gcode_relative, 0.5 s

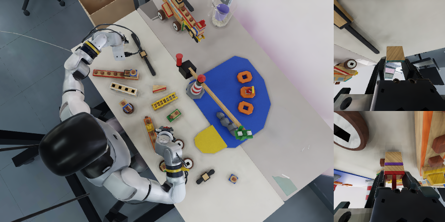R 228 -68 40, 36 34 -87, -68 73 0, 31. L 313 396 67, 26 43 -86, -84 55 2, 31. Camera 177 -135 900, 11 15 -98, 78 -63 0

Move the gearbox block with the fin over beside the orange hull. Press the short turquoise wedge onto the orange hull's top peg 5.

T1 G91 G1 X0.8 Y-0.4 Z-0.5 A0.0 B0.0 C-0.1 S43.7
T2 G91 G1 X-30.0 Y-75.5 Z27.8 A-0.2 B0.7 C-26.5 S0.0
